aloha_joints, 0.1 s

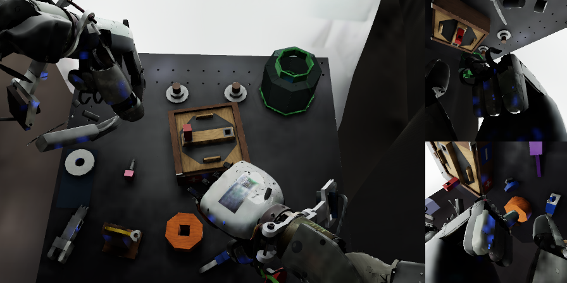R joints -32 -62 36 59 24 -129, 342 -34 61, -29 55 -78, -80 -59 -11, 24, tips 40 96 66, 43 46 71, 23 74 2, 36 73 -13, 47 71 -29. L joints -4 -74 90 5 53 25, 500 87 173, -35 -71 -61, 84 6 -55, 23, tips 34 -96 76, 32 -45 78, 25 -73 17, 41 -70 5, 56 -67 -8. Camera 165 -14 701, 46 -1 -89, -2 -100 0
[-0.068, -1.292, 1.575, 0.087, 0.918, 0.442, 0.24, 0.034, -0.096, 0.076, 0.032, -0.045, 0.078, 0.025, -0.073, 0.017, 0.041, -0.070, 0.005, 0.056, -0.067, -0.008, -0.566, -1.076, 0.633, 1.032, 0.411, -2.251, 0.25, 0.040, 0.096, 0.066, 0.043, 0.046, 0.071, 0.023, 0.074, 0.002, 0.036, 0.073, -0.013, 0.047, 0.071, -0.029]

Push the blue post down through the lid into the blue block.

[-0.068, -1.292, 1.575, 0.087, 0.918, 0.442, 0.28, 0.034, -0.096, 0.076, 0.032, -0.045, 0.078, 0.025, -0.073, 0.017, 0.041, -0.070, 0.005, 0.056, -0.067, -0.008, -0.582, -1.044, 0.613, 1.144, 0.423, -2.212, 0.32, 0.040, 0.096, 0.066, 0.043, 0.046, 0.071, 0.023, 0.074, 0.002, 0.036, 0.073, -0.013, 0.047, 0.071, -0.029]
